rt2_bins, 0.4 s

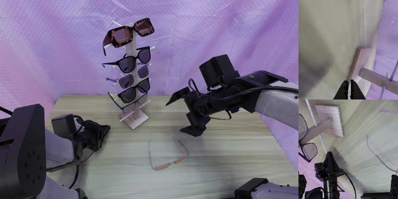R 249 -56 173, 27 55 -79, -72 -43 -54, 94. L 304 193 38, 70 -49 -52, 50 -17 85, 6. Camera -50 71 587, 67 -8 -74, -7 -100 4

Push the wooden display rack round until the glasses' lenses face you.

0 127 128 128 128 129 128 0 128 128 128 129 128 127 239
